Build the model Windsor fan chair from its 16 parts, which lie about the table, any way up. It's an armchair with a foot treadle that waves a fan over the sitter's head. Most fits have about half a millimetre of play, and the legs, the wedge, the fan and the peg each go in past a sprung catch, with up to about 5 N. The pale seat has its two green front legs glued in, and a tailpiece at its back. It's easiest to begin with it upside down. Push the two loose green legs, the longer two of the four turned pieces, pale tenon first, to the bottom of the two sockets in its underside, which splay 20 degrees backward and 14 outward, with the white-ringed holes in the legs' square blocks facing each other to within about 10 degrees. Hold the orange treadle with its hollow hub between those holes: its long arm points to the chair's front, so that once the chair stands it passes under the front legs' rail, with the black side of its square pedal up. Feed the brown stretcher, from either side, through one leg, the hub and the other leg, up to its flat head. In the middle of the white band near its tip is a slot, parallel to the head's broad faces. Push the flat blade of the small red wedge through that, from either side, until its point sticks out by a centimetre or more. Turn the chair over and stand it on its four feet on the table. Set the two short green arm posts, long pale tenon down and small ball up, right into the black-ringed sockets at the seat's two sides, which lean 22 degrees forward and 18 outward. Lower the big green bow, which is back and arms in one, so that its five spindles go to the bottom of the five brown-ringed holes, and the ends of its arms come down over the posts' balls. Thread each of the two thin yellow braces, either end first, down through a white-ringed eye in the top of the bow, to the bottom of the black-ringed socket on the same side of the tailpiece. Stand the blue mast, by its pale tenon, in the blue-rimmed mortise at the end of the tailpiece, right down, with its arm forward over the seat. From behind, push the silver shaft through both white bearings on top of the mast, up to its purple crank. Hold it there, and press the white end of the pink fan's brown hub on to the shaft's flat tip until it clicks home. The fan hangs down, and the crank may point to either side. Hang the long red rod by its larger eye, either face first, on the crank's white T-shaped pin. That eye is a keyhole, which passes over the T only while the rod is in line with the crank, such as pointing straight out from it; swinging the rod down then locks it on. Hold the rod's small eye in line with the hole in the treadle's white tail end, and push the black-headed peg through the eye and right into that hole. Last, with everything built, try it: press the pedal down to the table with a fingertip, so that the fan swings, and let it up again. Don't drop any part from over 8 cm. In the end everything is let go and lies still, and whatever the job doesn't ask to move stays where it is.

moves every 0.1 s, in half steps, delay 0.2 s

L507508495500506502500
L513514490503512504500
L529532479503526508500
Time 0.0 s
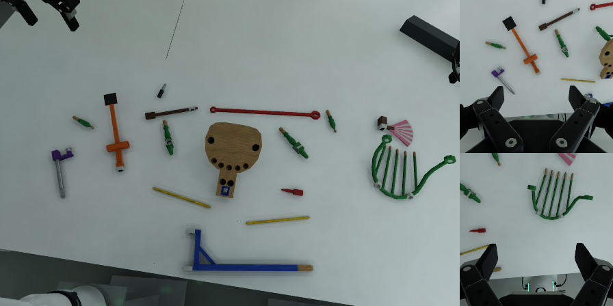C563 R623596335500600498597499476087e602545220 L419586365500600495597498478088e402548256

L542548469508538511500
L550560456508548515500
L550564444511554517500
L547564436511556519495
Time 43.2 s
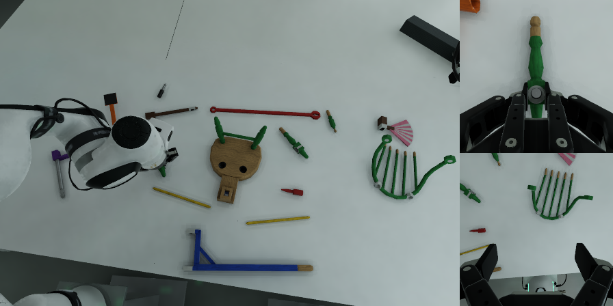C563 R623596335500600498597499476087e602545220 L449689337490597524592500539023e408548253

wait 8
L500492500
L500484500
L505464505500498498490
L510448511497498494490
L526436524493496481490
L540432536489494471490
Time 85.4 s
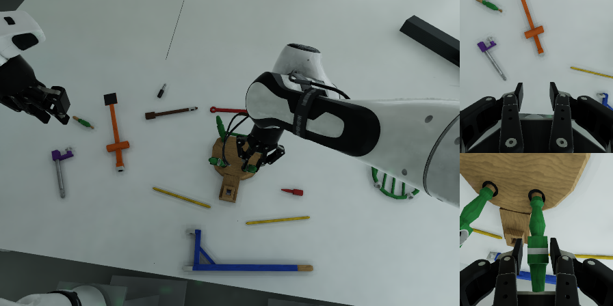C563 R519669324473590465596522484034e582559247 L411615331500600500600500491040e390548214

R508466513 L497580547500472500500
R516456514 L497590547500468500500
R524450510 L495592547502466500500
R532446509 L495590547502466500500
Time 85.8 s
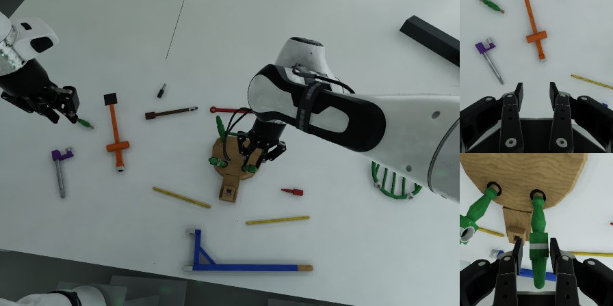C563 R520665326473590465596523484034e583559247 L411623337500600499600500499040e391547220

R549436500 L495592545502468500500
R565430490 L495592545502470500500
R576426482 L497590545504472499500
R585426474 L497588545504478499500
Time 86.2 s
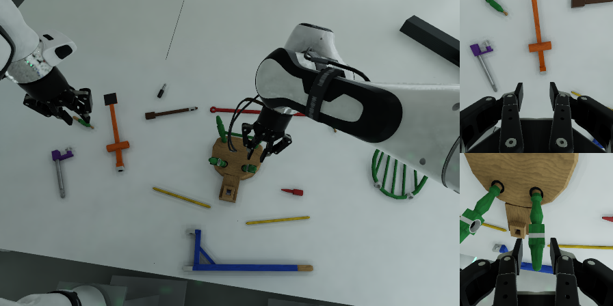C563 R523659328472589464596523483034e584558246 L410636344499600499599501513040e394545229

R590432468 L497586543504484499500
R595438463503496495500 L497584543502488498500
R579456463503496495500 L497566533502490498500
R581460461503496495500 L495566533502490498500
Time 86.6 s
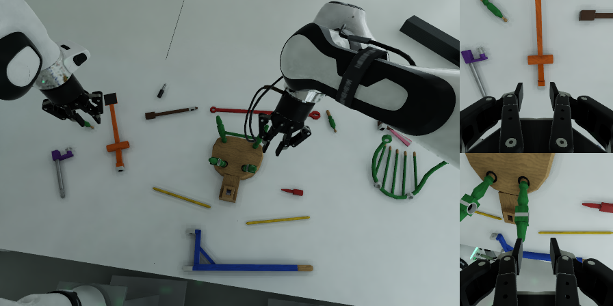C563 R531649327471589464595524482034e588555242 L410646351499600499598502520040e397545238

R585460460505498493500 L494564539504492499500
R592456457505498493500 L495570545504494499500
R581464463505498493500 L496558539504494499500
R585462460505496493505 L496560539
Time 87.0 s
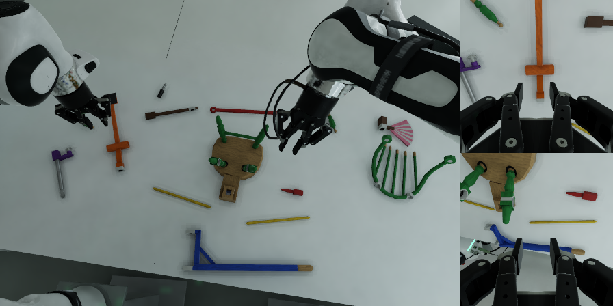C563 R541642325470588464595525482034e591551237 L410657355499600499597501522040e399546246

R591462459505496491505 L496560539
R598460456505496491500 L494562541
R583468461505496491500 L495550535
R587468460509498491500 L494546527
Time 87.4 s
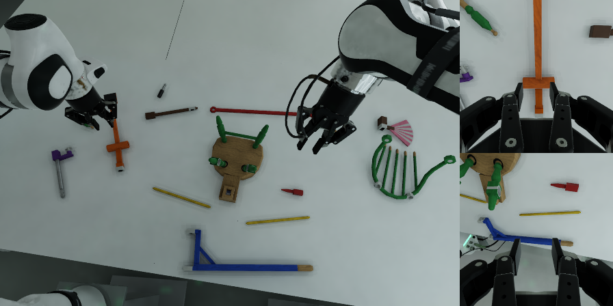C563 R551636322470588464595525482039e594549231 L409666360498600499597502523040e401547254

R591468459512496488500 L495542521
R598466456514496486500 L497540517
R585472458512496486500 L496532515
R586470456516498485500 L498524511
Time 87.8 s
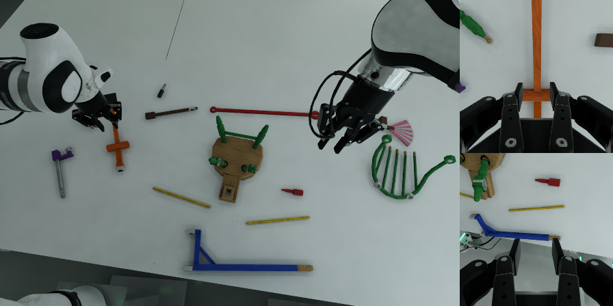C563 R561630319471590466596524483039e596547226 L409673363498600499597502524040e402550261

R592472455520498483500 L497518509
R600472454523498480500 L497514509
R585478460522498482500 L497512507
R587480462525498482500 L497508507
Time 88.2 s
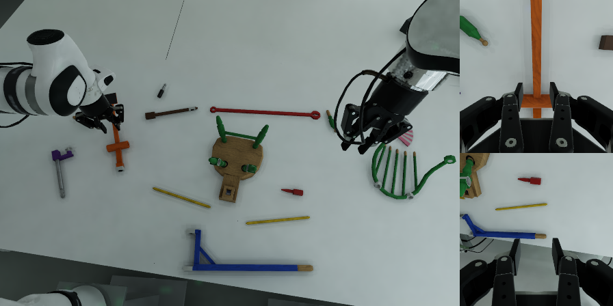C563 R574624315477593471597520485039e599544217 L409678364498600499597502525040e403551264

R591484463527498480500 L497506507
R601484462529496477500 L497504507
R583488465523496482500 L497504507
R581488465523498482500 L497504507
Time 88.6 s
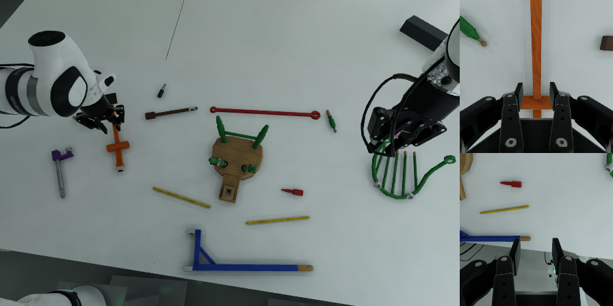C563 R585620312483597480598514486039e600543206 L409679364498600499597502525040e403551265

R576492470523498482500 L499504504
R575494472522498482500
R567496473520496485500
R559498474518496487500 L503500495
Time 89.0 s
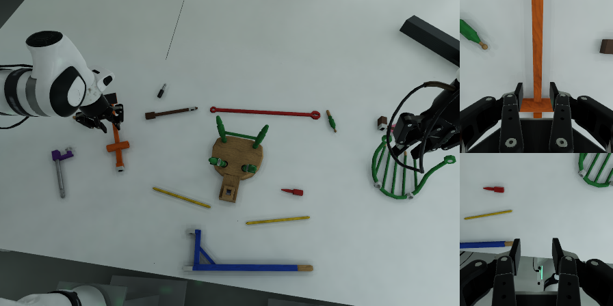C563 R595617309489599487599509487039e601543198 L408679365499600500597501525040e403551265

R548500480516496487500 L503500495
R542500481515498490500 L503500495
R538502484515498490500 L501500496
R538502484513496490500 L501500496
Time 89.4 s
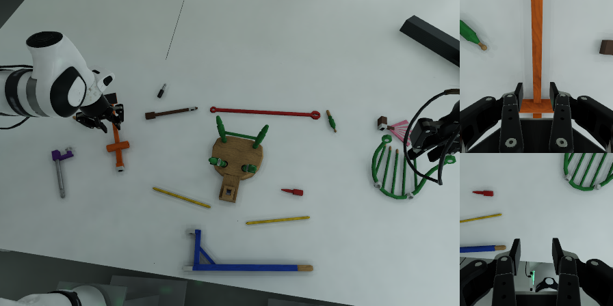C563 R602616307493600493599506487039e601543192 L408679366499600500597501525040e403551265

R538502484512496488500 L499500496
R538500484512496488500 L499500496
R534500484513498490500
R528500487511498490500
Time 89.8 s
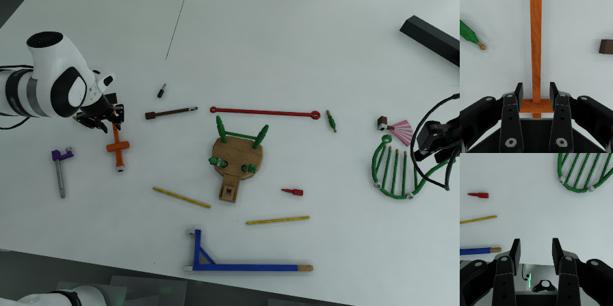C563 R605616306495600496599504488039e601544189 L409679365499600500597501525040e403551265

R524502488509498493500
R520502489509496493500 L500496498
R519504491509496493500 L500496498
R519504491509496493500 L500496498
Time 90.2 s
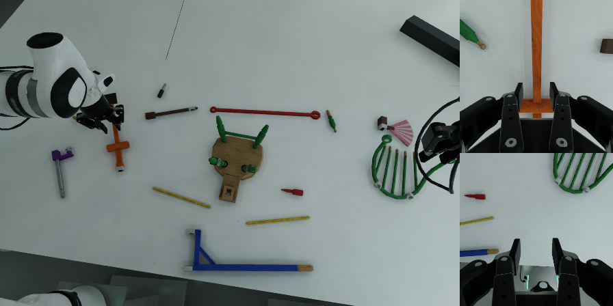C563 R607615305496600497599504487039e601544187 L409680365499600500597501525040e403551265

R519502491509496493500 L500496498
R512502488507498495500 L500496498
R506500489 L500496498
R501498494 L500496498
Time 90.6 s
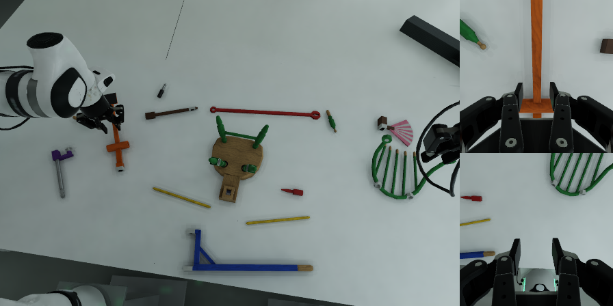C563 R608616305498600500599502488039e601544186 L409680365499600500597501525040e403551265

hold
R499500504
R499502506
R499502506
